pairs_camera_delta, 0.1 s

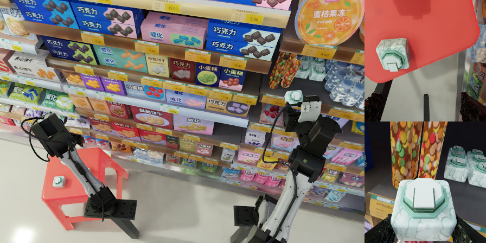R 381 -56 871, 1 -75 66, 99 -7 -9, 52. L -520 148 1279, 21 59 78, 38 -78 49, 71. Camera 1315, 0 -54 -84

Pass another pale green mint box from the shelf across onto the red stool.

R: position x=-33 y=+18 z=+19 rotation rx=-3.7 ry=-4.2 rz=-4.3 grip=-41 | L: position x=+38 y=-9 z=-13 rotation rx=+0.0 ry=+0.6 rz=+0.8 grip=+1
